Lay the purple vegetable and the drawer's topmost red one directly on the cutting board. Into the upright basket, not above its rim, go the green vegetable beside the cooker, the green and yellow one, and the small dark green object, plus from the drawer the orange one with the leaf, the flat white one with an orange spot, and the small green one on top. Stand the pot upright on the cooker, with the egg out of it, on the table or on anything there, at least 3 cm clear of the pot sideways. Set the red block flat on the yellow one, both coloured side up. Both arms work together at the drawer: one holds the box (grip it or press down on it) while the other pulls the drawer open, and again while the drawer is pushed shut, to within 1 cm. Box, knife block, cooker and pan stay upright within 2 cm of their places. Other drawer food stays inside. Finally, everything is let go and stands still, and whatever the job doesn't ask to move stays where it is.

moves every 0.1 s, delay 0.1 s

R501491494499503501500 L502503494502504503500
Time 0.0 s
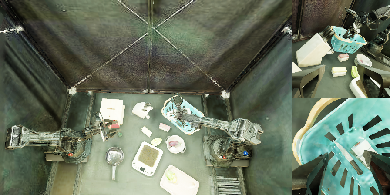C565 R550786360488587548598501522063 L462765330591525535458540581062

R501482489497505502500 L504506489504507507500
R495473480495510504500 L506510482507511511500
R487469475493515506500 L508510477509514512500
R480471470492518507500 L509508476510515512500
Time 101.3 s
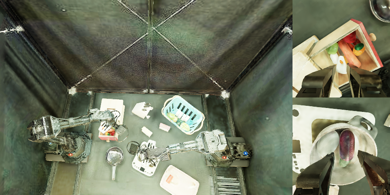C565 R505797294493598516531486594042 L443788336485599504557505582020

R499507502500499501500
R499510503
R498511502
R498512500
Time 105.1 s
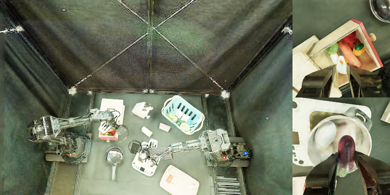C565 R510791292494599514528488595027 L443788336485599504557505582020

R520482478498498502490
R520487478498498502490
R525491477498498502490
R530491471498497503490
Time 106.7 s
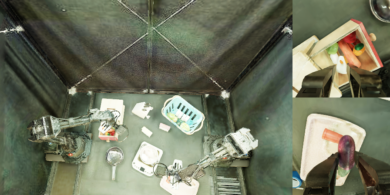C565 R544794262490599505520497598027 L443788336485599504557505582020

R520508480498497501490
R516512483498497501490
R514517487498498501490
R515520486498498501490
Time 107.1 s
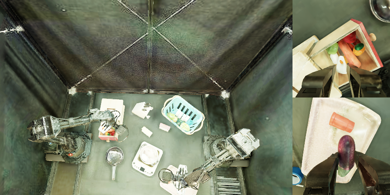C565 R551799255489599502518500598027 L443788336485599504557505582020

R514520488
R510514491499498500490
R506513495
R504513498
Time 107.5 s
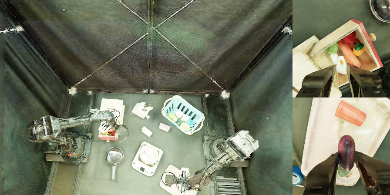C565 R554805252488599500516502599027 L443788336485599504557505582020

R503512499
R503511499
R502510499
R503510499
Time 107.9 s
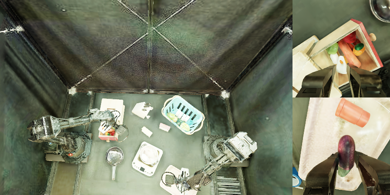C565 R554808252489599500517502599027 L443788336485599504557505582020

R503510498
R502508499
R502506499
R503505499
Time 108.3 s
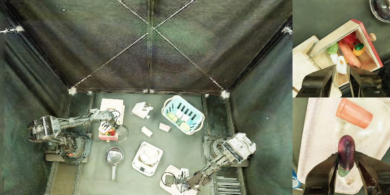C565 R554810252488599500516502599027 L443788336485599504557505582020

R503505499
R504506500
R503505500
R504505500
R503505500501498499514
R504505500501498499511
R504506500501499499508
R503503499
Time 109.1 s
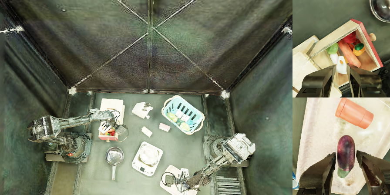C565 R554811252488599500516502599037 L443788336485599504557505582020

hold
hold
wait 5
R501486501
R500473502499502501500
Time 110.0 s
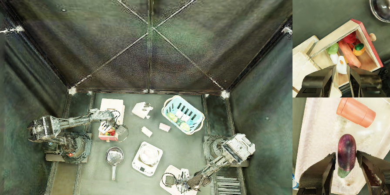C565 R555811252489599501515501599037 L443788336485599504557505582020

R491457509495509504500
R480448515492515507500
R467450528490520508500
R459456536489522508500
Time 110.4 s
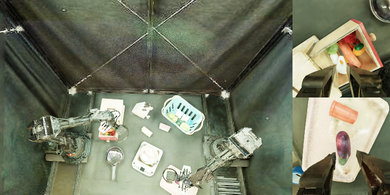C565 R552797257485599497528507596037 L443788336485599504557505582020

R460465535490519507508
R463472531491516507508
R465476528492514506505
R475482518494509505500
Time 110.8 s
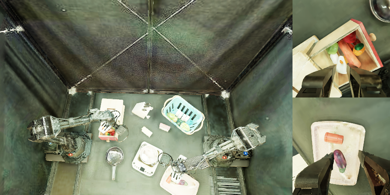C565 R542790268480598492545517588044 L443788336485599504557505582020

R474483519494509505500
R470482521493511506500
R464482528492514506500
R473487521494510505500
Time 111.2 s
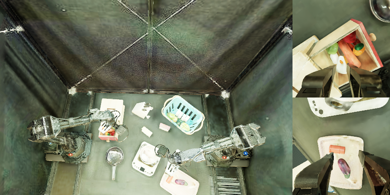C565 R533785276474596487557526578045 L443788336485599504557505582020

R472490521494509504500
R468489522493510504500
R462489529492513505500
R472490522494509504500
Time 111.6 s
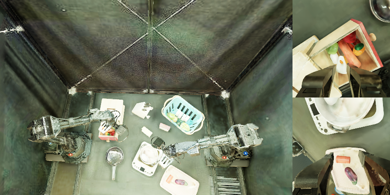C565 R524783283470594483565533569045 L443788336485599504557505582020

R471494520494509504500
R469497519493509504500
R466498522493510504500
R470496521494509505500
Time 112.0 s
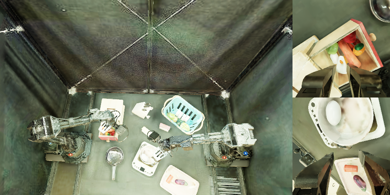C565 R516784289467592479571539559045 L443788336485599504557505582020

R476500514495507504500
R480503509497506504500
R482503506498505503500
R484501506498504503500
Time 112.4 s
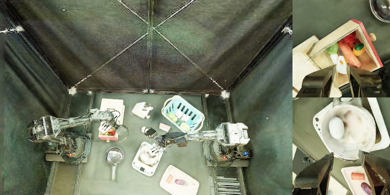C565 R511787291464591477574542552045 L443788336485599504557505582020

R486499506498504503500
R487499506498504503500
R487499506498504503500
R486499506498504504500
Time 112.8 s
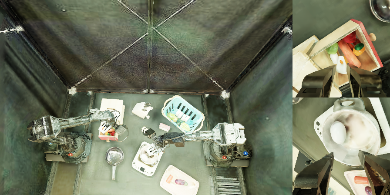C565 R509790291464590476576544549045 L443788336485599504557505582020

R488498507498503503500
R490495507499502503500
R492493507500501503500
R493493505500501503500
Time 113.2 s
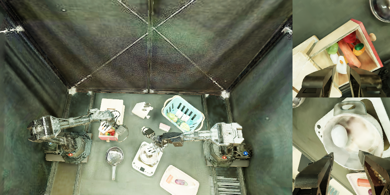C565 R508791291463590476576545547045 L443788336485599504557505582020

R493493506500501503500
R493493505500501503500
R495494505
R496495503
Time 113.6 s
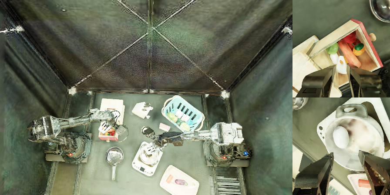C565 R506790292461589476576546546045 L443788336485599504557505582020

R498497501
R499498501
hold
hold
R500498500
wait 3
R500498500
hold
hold
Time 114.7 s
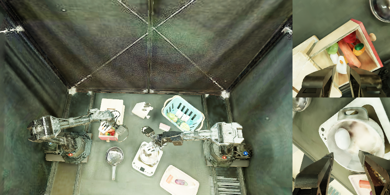C565 R506789293460588476576547546045 L443788336485599504557505582020

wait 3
R496508498
R493516495500499500500
R491523493
R491525492
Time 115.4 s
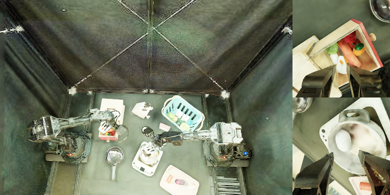C565 R504792293459588476575547546045 L443788336485599504557505582020

R492522491
R494515492
R495513492500498499500
R496513492
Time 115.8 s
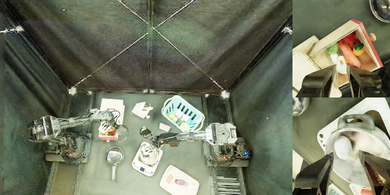C565 R502796292459588476575547546045 L443788336485599504557505582020

R496513491
R497513492
R497513492
R496513492
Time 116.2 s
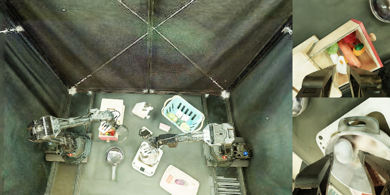C565 R500799291459588476575547546045 L443788336485599504557505582020

R498512493
R499509495
R500507496
R500507496
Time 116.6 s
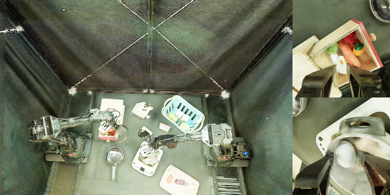C565 R500800290459588476575548546044 L443788336485599504557505582020

R500507496
R501507495
R501507496
R501504497500498499460
R500502499500499500460
R499499500500500500467
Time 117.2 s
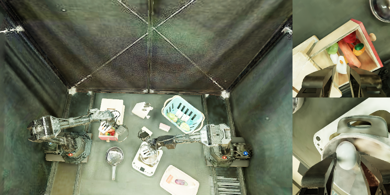C565 R500802289461589475575547548033 L443788336485599504557505582020

R499499500500500500467
R500499500500500500467
R500500500
R500500500
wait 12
R502488502
R505477503
R511464501502497500490
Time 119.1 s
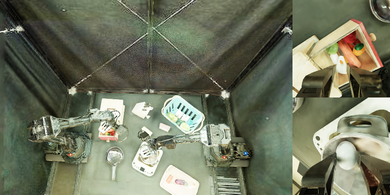C565 R501801289462589475575546548033 L443788336485599504557505582020

R516456499504494500490
R522462490505492500490
R527470482505490499490
R533479473505489498490
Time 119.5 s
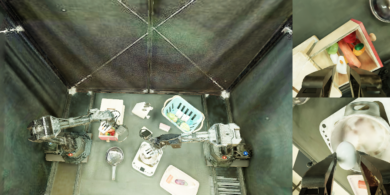C565 R506788287464590476571543555033 L443788336485599504557505582020

R525487480504492498490
R526493480504493498490
R529494479504492497490
R535494472504490497490
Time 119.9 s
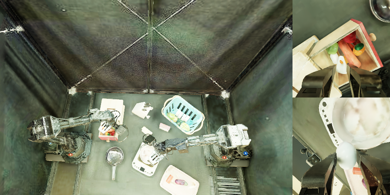C565 R515784280468592477566539564033 L443788336485599504557505582020

R527497479504492497490
R527500480504492497490
R530502478504492497490
R535502472504490497490
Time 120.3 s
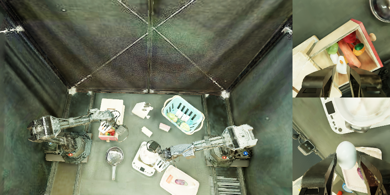C565 R523782271472594478561535571033 L443788336485599504557505582020

R527503480503492497490
R526504480503493497490
R529507478504492497490
R534508472504490497490
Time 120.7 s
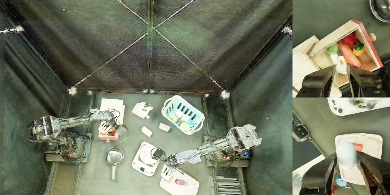C565 R532783263476595479555531578033 L443788336485599504557505582020

R526506479503492497490
R525509482503492497490
R528512480504492497490
R532514474504490497490
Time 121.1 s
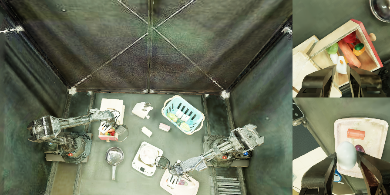C565 R540785255481596480548527584033 L443788336485599504557505582020

R526511480503492497490
R524515483503492497490
R525520483504492496490
R529526478505490496490
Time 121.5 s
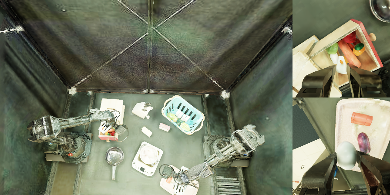C565 R548788247484597480539524589033 L443788336485599504557505582020

R523522484504492496490
R519527490504492496490
R515531493503493496490
R515533493503493496490
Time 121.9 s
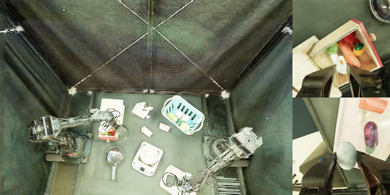C565 R553795241489598482532521593033 L443788336485599504557505582020

R515530494503493497490
R512522497503494497490
R509519500502496498490
R508519503502497498490
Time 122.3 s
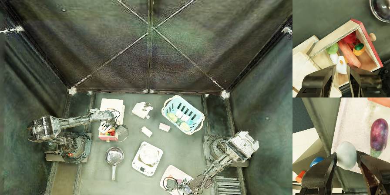C565 R555802238491598483526519595033 L443788336485599504557505582020

R507518503502498498490
R507517503502498498490
R507515503502498498490
R508515503502498498490
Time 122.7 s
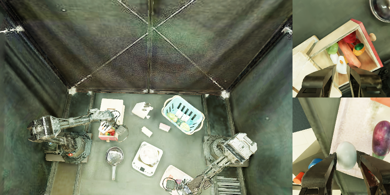C565 R555806238491598483526519595033 L443788336485599504557505582020

R507515503502498498490
R508514504502498498490
R508511504502498498490
R507508504502499498490
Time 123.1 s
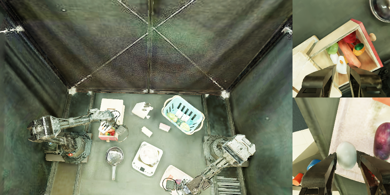C565 R555808238491598483525519595033 L443788336485599504557505582020

R507507504502499498490
R507506504502499498490
R507506504502499498490
R505505503
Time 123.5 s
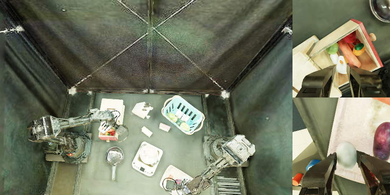C565 R556809238492598483525518595033 L443788336485599504557505582020

R503503502501499499514
R502502502501499499511
R501501501500499499509
hold
